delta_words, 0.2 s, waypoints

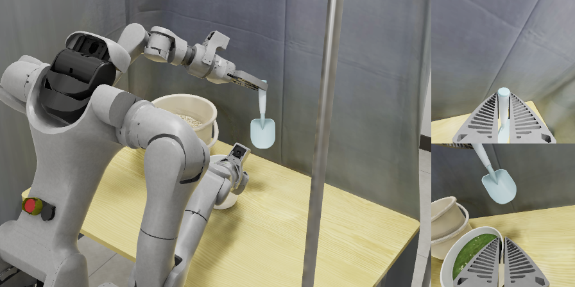R 71 1176 1640, 24 52 82, 85 29 -43, 8. L 131 985 1807, 85 50 19, 45 -48 -76, 22. Camera 1289, 0 55 84, 100 0 0

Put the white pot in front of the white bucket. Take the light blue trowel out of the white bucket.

R left 5 away 1 tipaway 0 close 8 L right 29 up 3 near 9 tipaway 1 cw 5 tipleft 2 close 22
